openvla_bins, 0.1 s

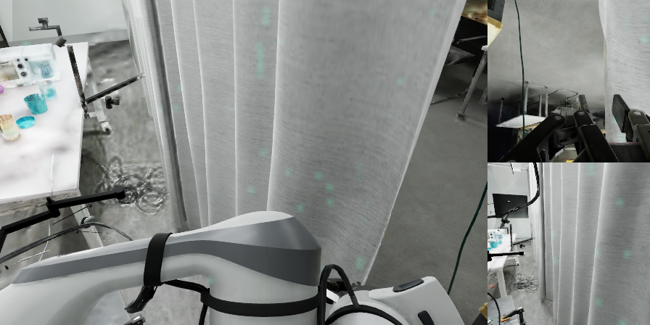R 189 200 529, 32 11 94, -89 -30 34, 30. Camera 1027, 0 -78 -62

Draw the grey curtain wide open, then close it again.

125 127 120 127 128 127 207
